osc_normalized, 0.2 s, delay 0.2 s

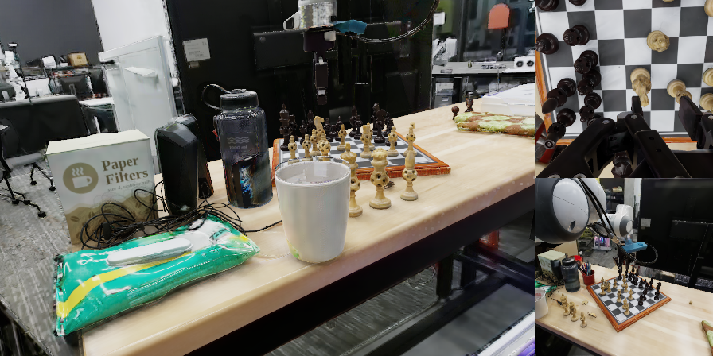R 633 11 155, 2 -3 -100, -81 58 -3, 40. Camera -72 584 266, 83 -46 -33, -51 -85 -9

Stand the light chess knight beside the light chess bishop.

[0.009, -0.004, -0.040, 0.000, 0.000, 0.000, 0.12]
